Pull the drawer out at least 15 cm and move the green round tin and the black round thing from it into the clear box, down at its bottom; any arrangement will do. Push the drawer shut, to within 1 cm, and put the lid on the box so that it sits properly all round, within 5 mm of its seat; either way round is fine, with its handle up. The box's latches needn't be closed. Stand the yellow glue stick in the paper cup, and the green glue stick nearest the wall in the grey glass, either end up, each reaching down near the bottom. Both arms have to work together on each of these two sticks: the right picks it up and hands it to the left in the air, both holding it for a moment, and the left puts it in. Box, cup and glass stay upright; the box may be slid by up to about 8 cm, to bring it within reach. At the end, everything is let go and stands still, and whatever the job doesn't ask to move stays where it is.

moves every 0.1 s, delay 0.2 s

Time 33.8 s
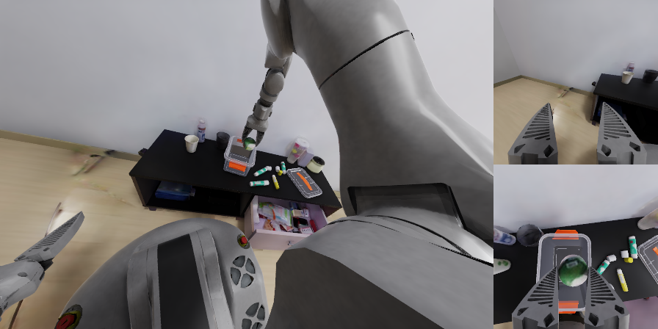C541 R537605413504598520599499488070e527479327 L407608287456539581588501547119e479552142 E469547

R490499507
R491503502
R493503501
R493503501e509499502
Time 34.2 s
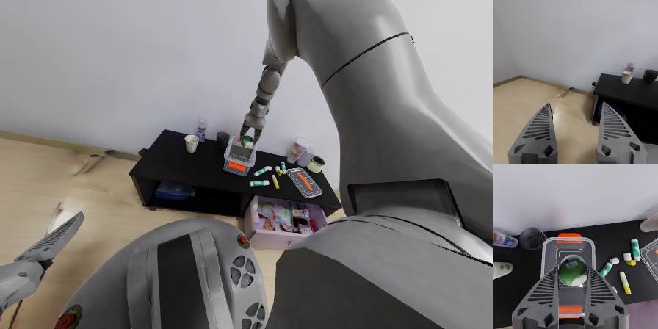C541 R534604417503598521599499488070e530481330 L407608287456539581588501547119e479552142 E469547

R493503502e510498503
R495498507
R495498505
R495501500
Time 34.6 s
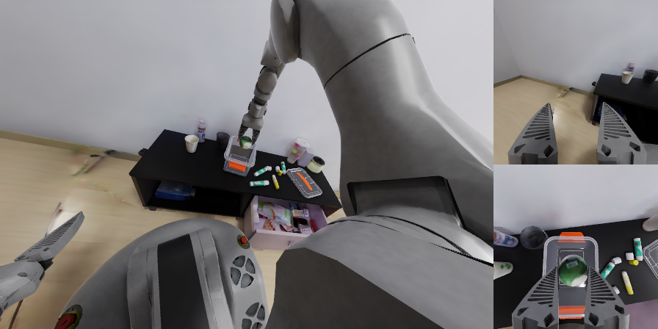C541 R533605418504598521599499488070e532481331 L407608287456539581588501547119e479552142 E469547

R497503497
R497503497
R497502498
R497502498
R499501499
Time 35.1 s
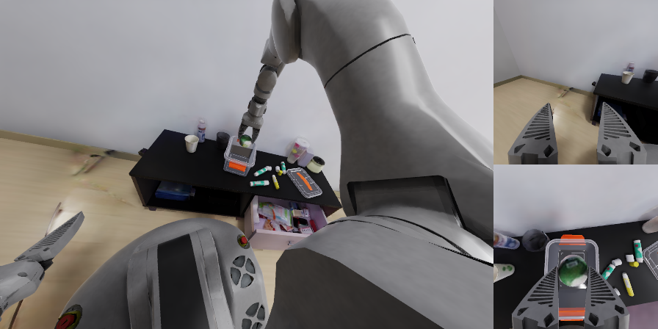C541 R532605418503598521599499488070e532482331 L407608287456539581588501547119e479552142 E469547

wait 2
R500508501
R500515501
R500526504
R500534505499500500490
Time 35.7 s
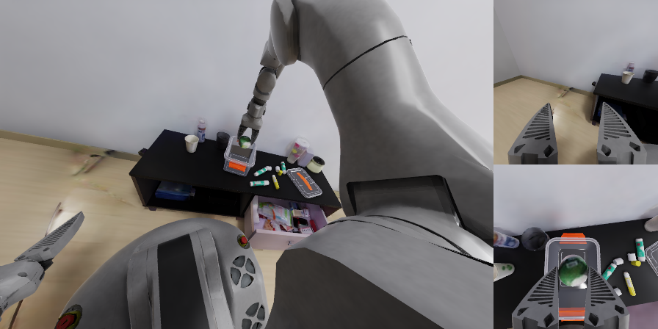C541 R531608418503598520599500488070e532484332 L407608287456539581588501547119e479552142 E469547

R501535505
R503535505498500500490
R502537505
R503538503498500500490
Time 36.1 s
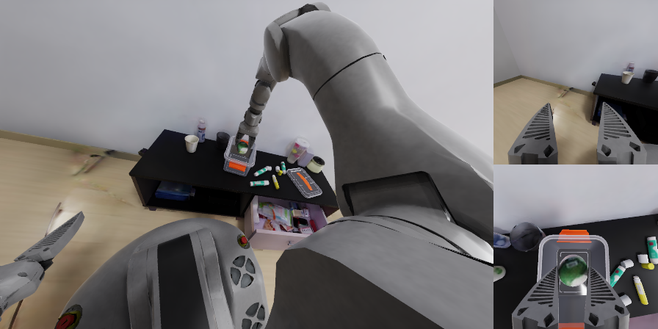C541 R531621420502598519599500488070e533493337 L407608287456539581588501547119e479552142 E469547

R503534503
R503531502
R502520501
R502510501
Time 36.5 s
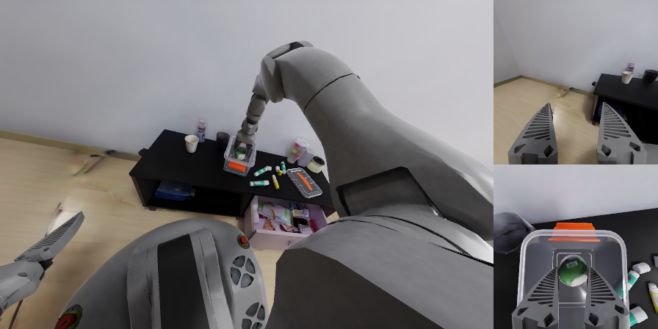C541 R531635421502599516599500488070e536502341 L407608287456539581588501547119e479552142 E469547

R501503503500500500525
R501501503500500500525
R501501501500500500523e497502500
R501500500500500500505e496501499
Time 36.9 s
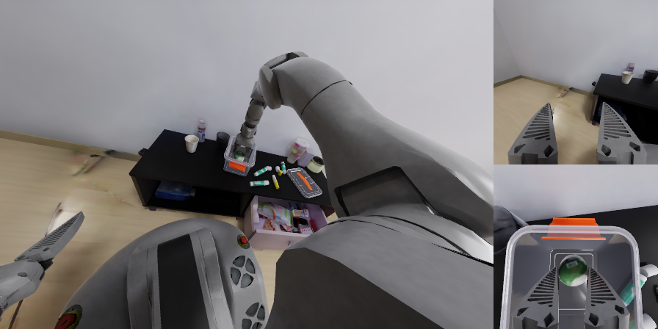C541 R531637421502599516599500488089e536505342 L407608287456539581588501547119e479552142 E469547

R501492499
R502483500
R501463501
R502448501
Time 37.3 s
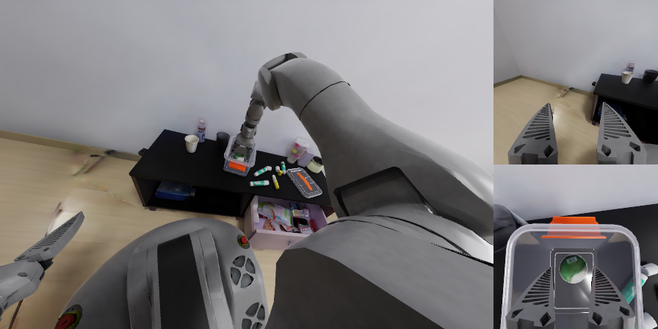C541 R531636420501599516599501488093e535503341 L407608287456539581588501547119e479552142 E469547

R503441500
R505441499
R515456493501500500491
R525471487501500500491
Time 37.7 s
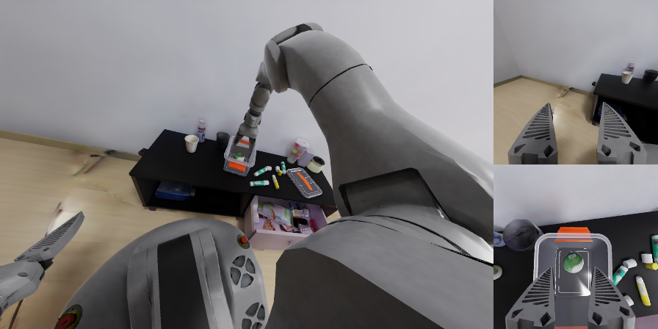C541 R532616419501599515599500488093e535492337 L407608287456539581588501547119e479552142 E469547

R522482490
R523489491
R529495487501500499500
R532496484
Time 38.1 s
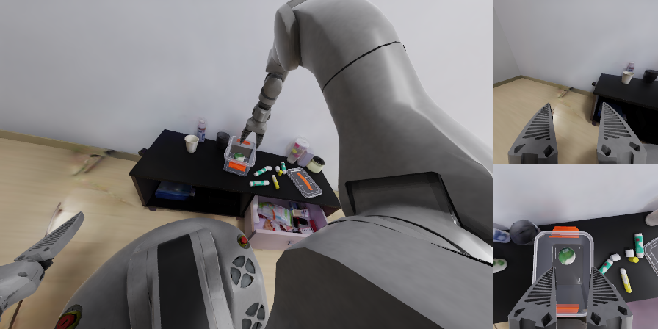C541 R540610413501599515599501489083e535483332 L407608287456539581588501547119e479552142 E469547

R522496491
R522496491
R528497487500500500500
R533498483
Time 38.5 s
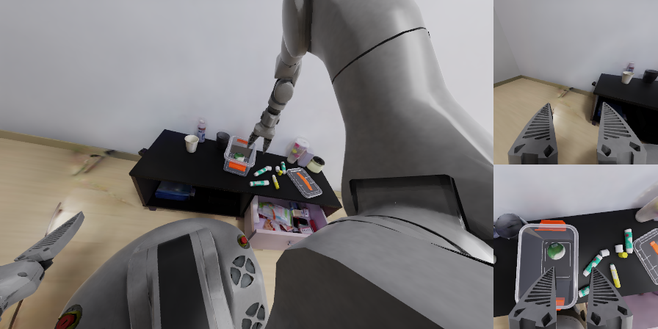C541 R550610406502599515599500489083e536478329 L407608287456539581588501547119e479552142 E469547

R524497490
R525497490
R531497487e500494495
R535498483500501499500e499494495
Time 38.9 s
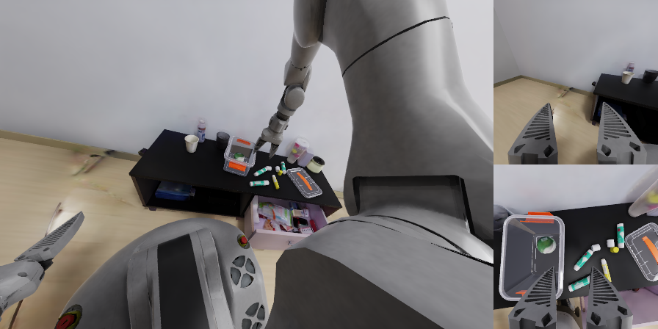C541 R559611399501599514599500490083e538474328 L407608287456539581588501547119e479552142 E469547

R524498489
R524499489
R530499486
R534500483500500500500e494502500
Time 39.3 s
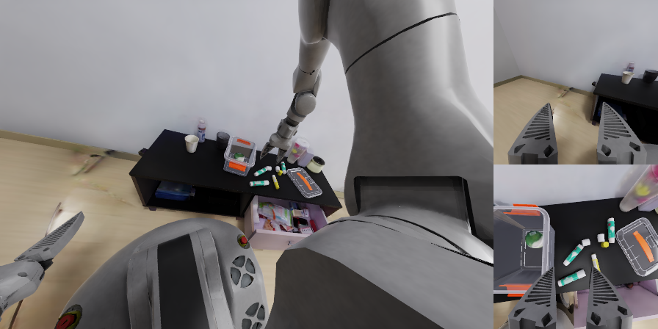C541 R569612393502599513599499490083e538473327 L407608287456539581588501547119e479552142 E469547

R524498490e486507502
R524504486
R530505483
R533508478498499498500
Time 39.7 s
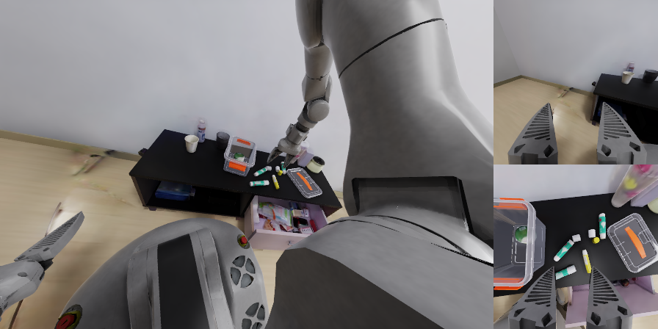C541 R579612387501599514599501489083e534476328 L407608287456539581588501547119e479552142 E469547

R523505485
R522508484498499498500
R529507483e495521509
R533508479499500498500
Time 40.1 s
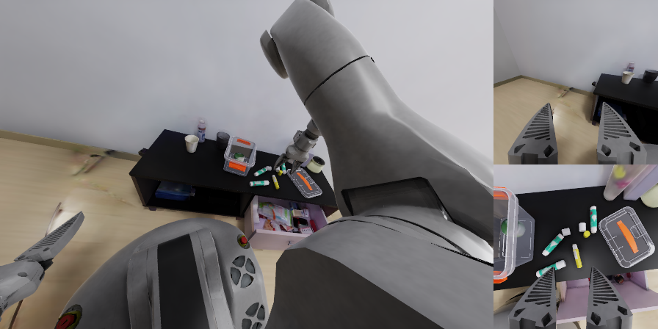C541 R589615381501599512600500490083e527486331 L407608287456539581588501547119e479552142 E469547

R523505486
R523505486
R528506484499499499500
R532509480e510521512
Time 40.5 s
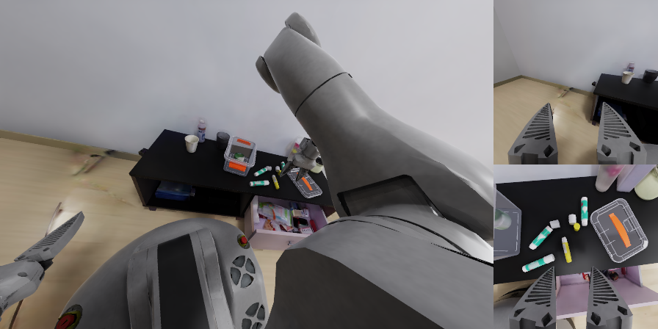C541 R598618374502599511600499491083e527493335 L407608287456539581588501547119e479552142 E469547

R523507485
R524505487499500499500
R528506485
R532508481499499498500
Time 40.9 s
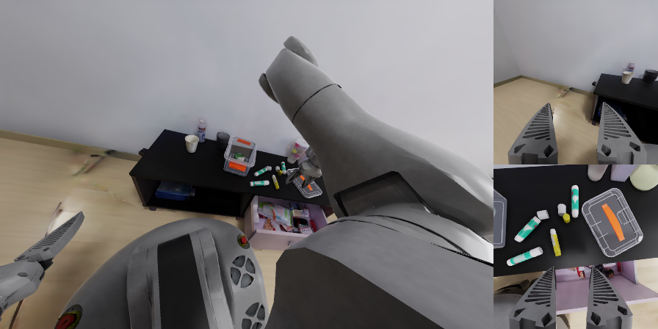C541 R607622367502600509600498492083e531498338 L407608287456539581588501547119e479552142 E469547

R524504486
R524504486
R528506484499500499500
R532508480
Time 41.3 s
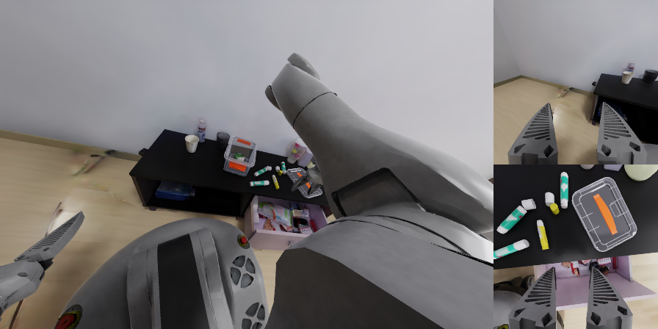C541 R616626360503600508600497493083e537503341 L407608287456539581588501547119e479552142 E469547

R524504487
R524504487499499499500e514516505
R528507485e517521505
R534508482499499498500
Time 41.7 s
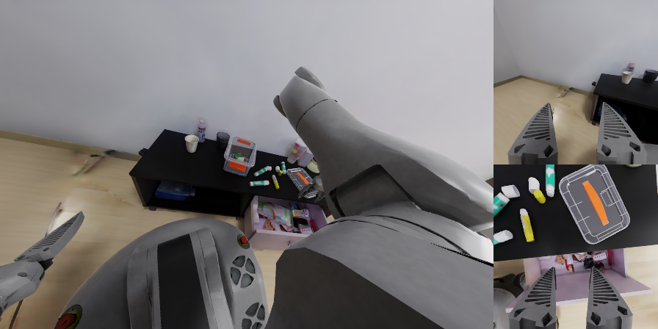C541 R625630353503600505600498493083e545508343 L407608287456539581588501547119e479552141 E469547

R525504488
R524504489
R528507486500499499500
R532509482499499499500e523522501
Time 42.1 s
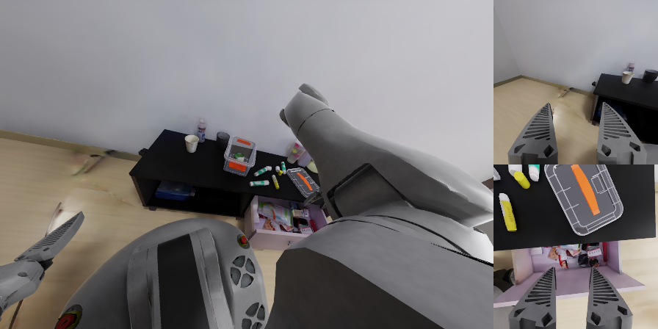C541 R635634346504600504600496494083e552514345 L407608287456539581588501547119e479552141 E469547

R523505488e514518500
R524507487499500498500
R527511487499499498500
R531513484
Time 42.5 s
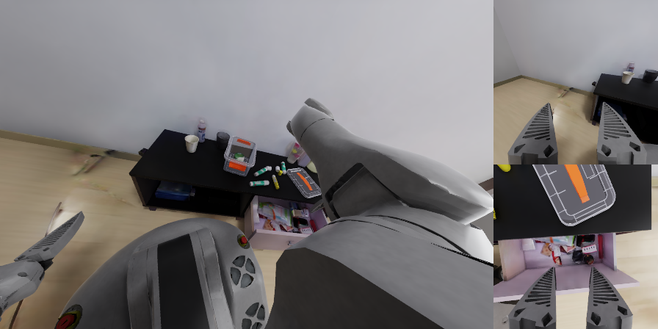C541 R644638339504600502600496495083e561520344 L407608287456539581588501547119e479552141 E469547

R530517487499499498500
R528522489498499498500e520528494
R525522492e517529493
R521525492497499499500
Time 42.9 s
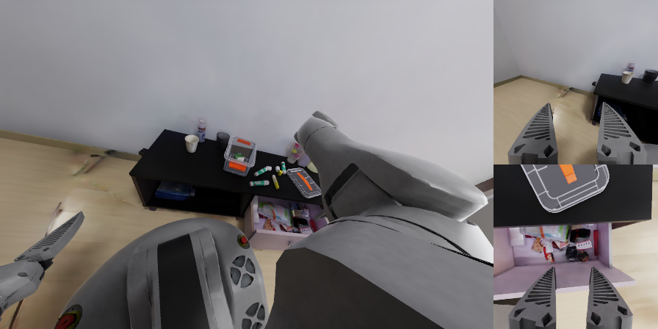C541 R654647334505600501600495496083e570527342 L407608287456539581588501547119e479552141 E469547

R518528495497499498500
R517528498498499498500
R513517499e506521494
R512514500499499498500e503521494
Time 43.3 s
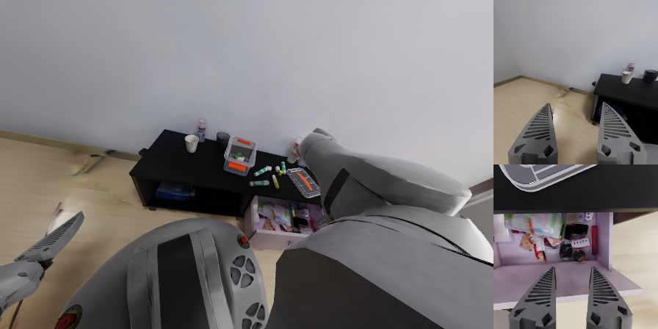C541 R659659331506600497600494498083e576537340 L407608287456539581588501547119e479552141 E469547

R510516499498499499500
R508515501498499499500
R508510501
R506508501
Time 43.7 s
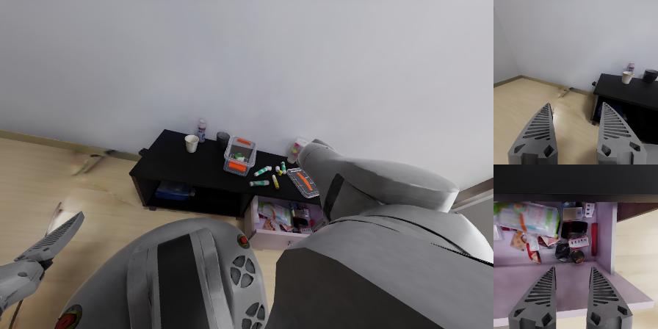C541 R662666331507600496600493499083e578543337 L407608287456539581588501547119e479552141 E469547

R506506501
R506505501e500511497
R505504502499499499500e499511497
R504503500
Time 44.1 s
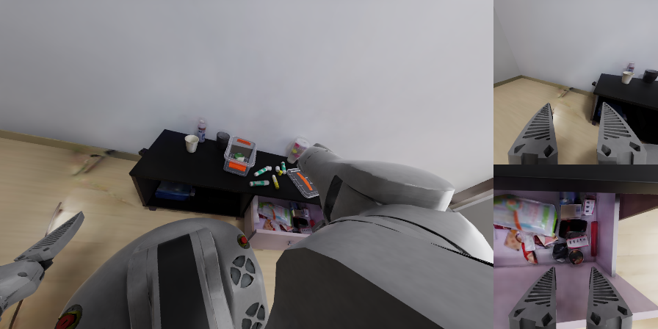C541 R664670331507600496600493498083e580545336 L407608287456539581588501547119e479552141 E469547

R505502502
R505502502
R504502502
R503500502
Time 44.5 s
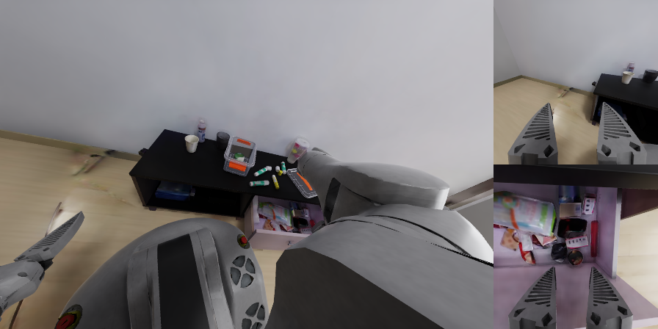C541 R664672330507600494600493500083e580548335 L407608287456539581588501547119e479552141 E469547

R502498502
R502498502
R502498502
R502498502
R501498502
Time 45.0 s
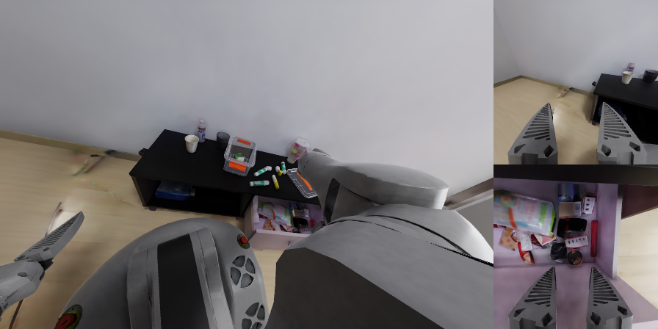C541 R665672330507600494600493499083e581548335 L407608287456539581588501547119e479552141 E469547

R501498501
hold
hold
hold
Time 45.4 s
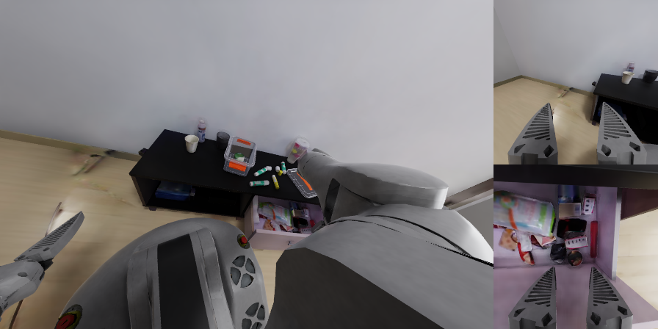C541 R665672331508600494600492500083e581549334 L407608287456539581588501547119e479552141 E469547

R502511500500497500500
R504521500499493500500
R504531499499492501500
R505535498499492501500
R507536497499493500500e512528480
R506524498500495500500e506521486
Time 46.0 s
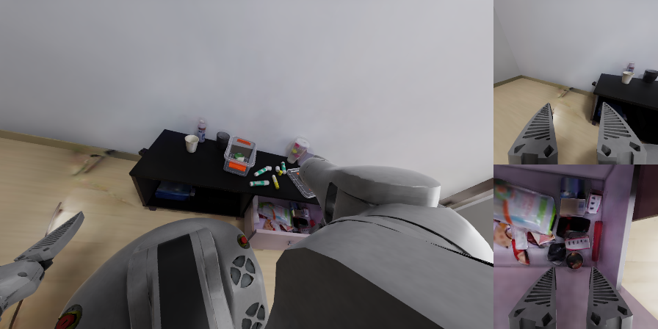C541 R666683331507600494599493509083e584554330 L407608287456539581588501547119e479552141 E469547

R504525492
R503532495
R503530496
R504525495
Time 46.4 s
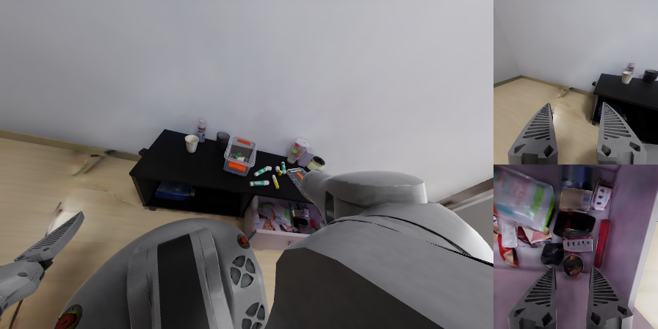C541 R667695331507600495599494514083e589562323 L407608287456539581588501547119e479552141 E469547

R504524496
R504517497
R504508497
R503503498500500499486
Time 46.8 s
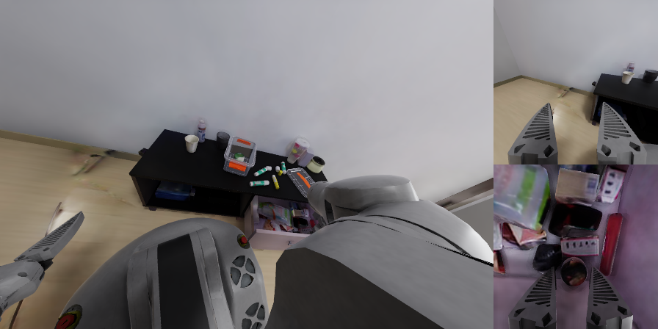C541 R668704330507600495599494514083e596565316 L407608287456539581588501547119e479552141 E469547

R501501499500500500486
R499499501500500500460
R499498501500500500460e495501504
R498498503500500500460
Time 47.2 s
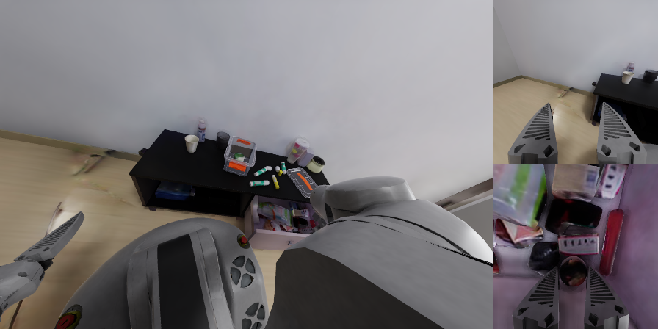C541 R669705329508599494599493513065e597565314 L407608287456539581588501547119e479552141 E469547

R497498503501500500460
R498492503501500500460
R497487505e488496513
R495473507
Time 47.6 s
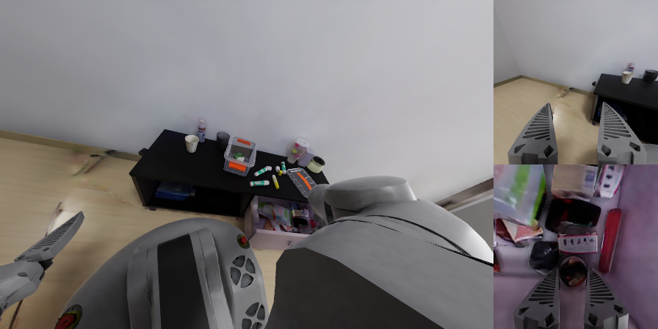C541 R669703328508599494599493513065e594565318 L407608287456539581588501547119e479552141 E469547

R493460509
R490453510501500501490
R488450509502501502490
R487446507502502502490
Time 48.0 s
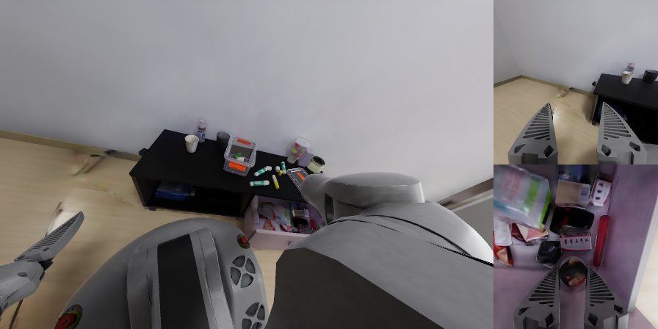C541 R668688330508599494599492513065e586560326 L407608287456539581588501547119e479552141 E469547

R486444505502502501490
R484445505503502501490
R482447505503502502490
R478451508502503502490
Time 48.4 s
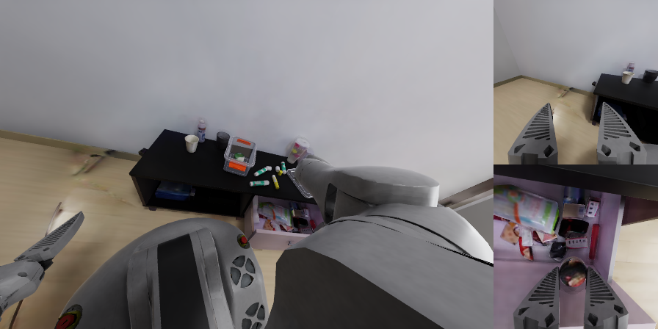C541 R664665331507600497599493509065e577550335 L407608287456539581588501547119e479552141 E469547

R474455512502503502490
R467460517503502502490
R463464520503502502490
R463473520
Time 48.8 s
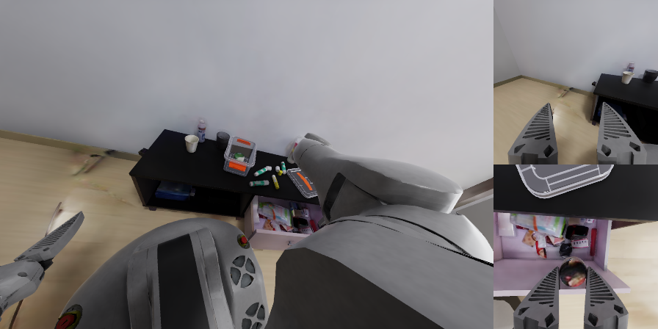C541 R656646333506600498600494505065e568536342 L407608287456539581588501547119e479552141 E469547

R465481519502501501490
R466484517
R478490510
R478491511501501501490e484482500
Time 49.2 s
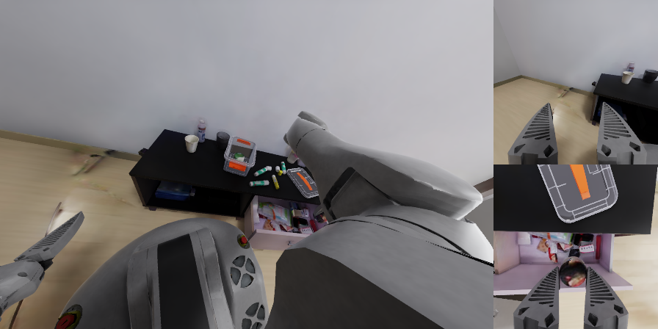C541 R643637340505600501600495503065e557526345 L407608287456539581588501547119e479552141 E469547

R472489513e479479500
R467487518501501501490
R477491513
R477490511
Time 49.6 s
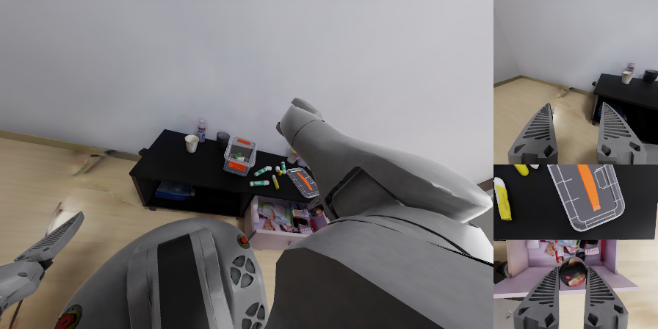C541 R633633346505600502600495501065e548520345 L407608287456539581588501547119e479552141 E469547

R472488513501501501490
R467487516e475478494
R477490511e484480495
R476490512501501501490
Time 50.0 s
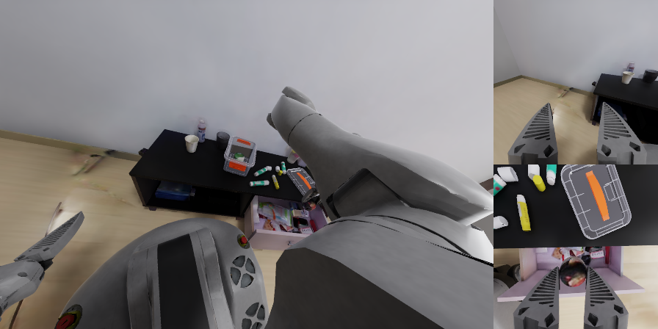C541 R624629351504600503600496500065e539515343 L407608287456539581588501547119e479552141 E469547

R471489513
R467488516
R478490511
R478490511501501500490
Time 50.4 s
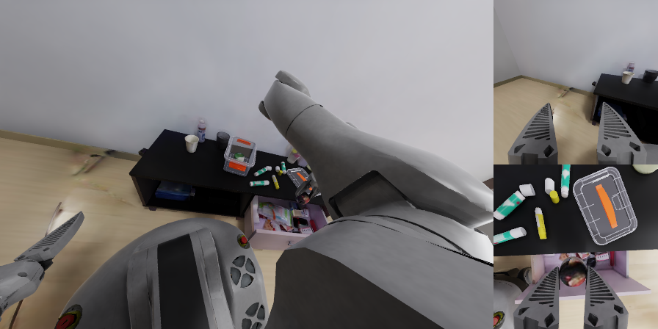C541 R613625356503600504600497498065e530509341 L407608287456539581588501547119e479552141 E469547

R472488512
R468486517501501501490
R478489512
R478489512
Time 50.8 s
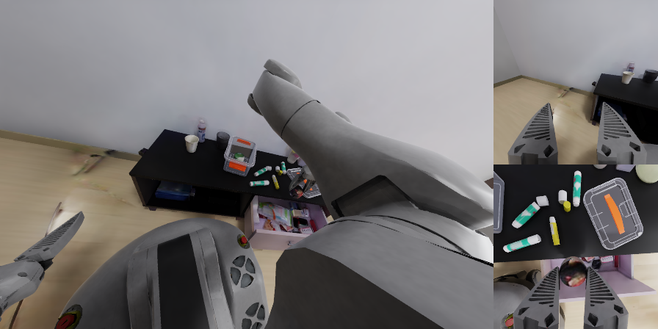C541 R603621361503600505600497496065e522506337 L407608287456539581588501547119e479552142 E469547

R473488513500501500490
R469487515
R478490511501500500490
R478491510e489492490
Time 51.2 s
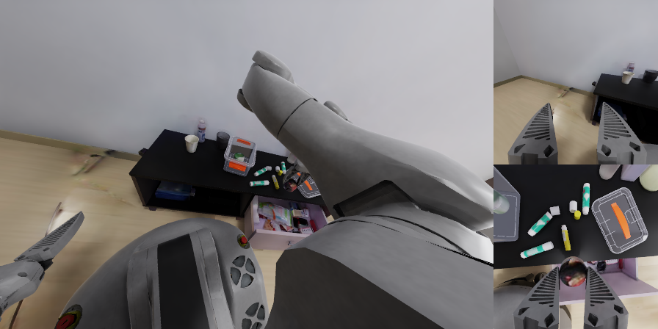C541 R593616367503600506600498494065e515504333 L407608287456539581588501547119e479552142 E469547

R473489512501501501490e487492488
R468486517
R478489512
R479491510500500500490
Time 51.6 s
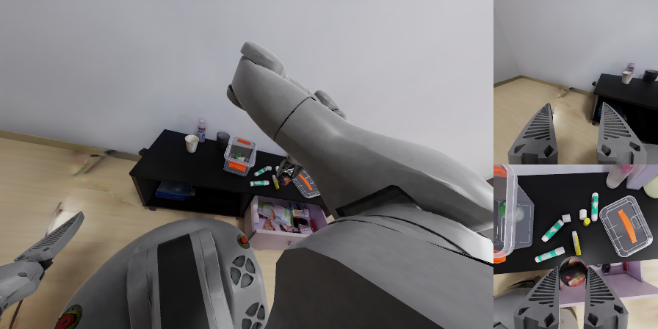C541 R583612372502600508600499493065e510501329 L407608287456539581588501547119e479552142 E469547

R474489511
R467480519501501500490e514442482
R476479518
R478486514
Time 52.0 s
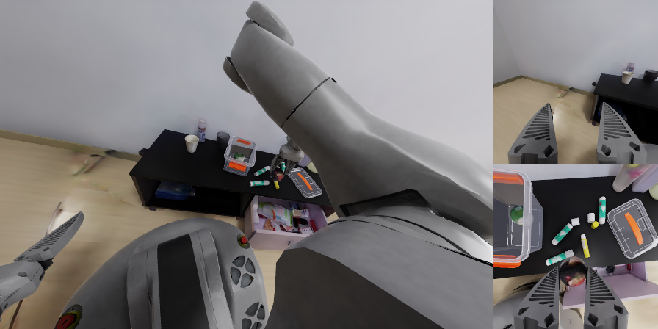C541 R573609376503600508600498491065e511491324 L407608287456539581588501547119e479552142 E469547

R473490514500500501490
R468489517e509479492
R478491513e511480494
R477492515502501501490
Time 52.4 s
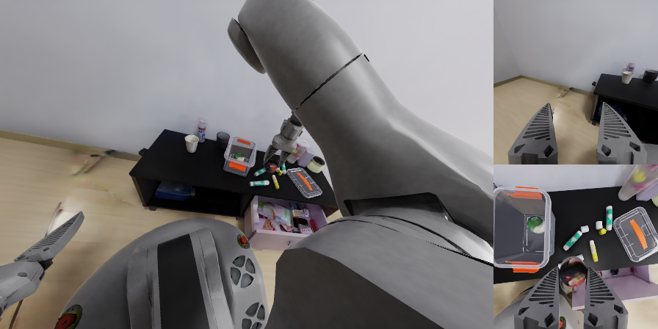C541 R563606381502600507600498491065e513483321 L407608287456539581588501547119e479552142 E469547

R471494516
R465496516e501496497
R478499510e507492499
R478497513501501501490
